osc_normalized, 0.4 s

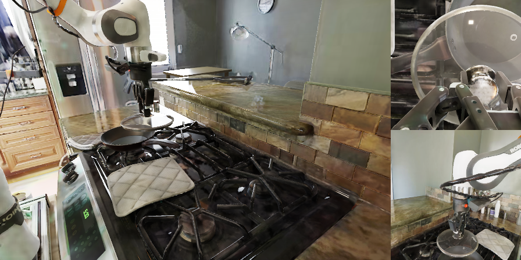R 440 172 192, -3 -1 -100, -3 100 -1, 40. Camera 185 -569 422, 50 78 -38, 84 -55 -4

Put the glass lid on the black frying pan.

[-0.196, 0.188, -0.189, 0.004, -0.001, -0.001, 0.99]
